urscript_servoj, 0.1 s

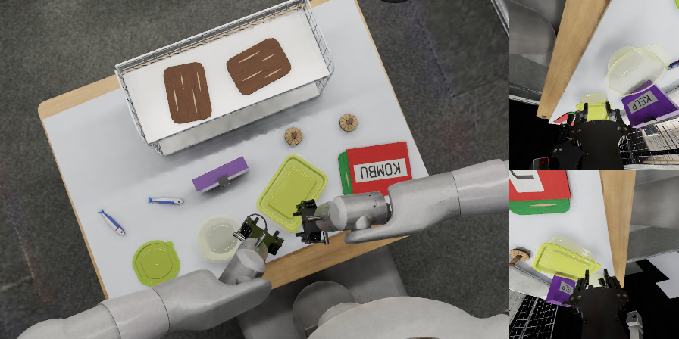R joints 38 33 -87 -108 -133 -61 3, 232 0 87, 3 32 -95, -97 25 6, 36. L joints -66 39 123 -113 94 -27 -34, 250 76 82, 20 -28 -94, 83 56 0, 44. Camera 285 88 1378, 7 -3 -100, -38 -92 0
servoj([0.6684, 0.5826, -1.5135, -1.8807, -2.3231, -1.0629, 0.0472]) # right
rq_move(125) # right
servoj([-1.1465, 0.6860, 2.1487, -1.9767, 1.6444, -0.4759, -0.5957]) # left
rq_move(97) # left

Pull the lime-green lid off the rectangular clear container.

servoj([0.6882, 0.5329, -1.5386, -1.8716, -2.3196, -1.1137, 0.0813]) # right
rq_move(129) # right
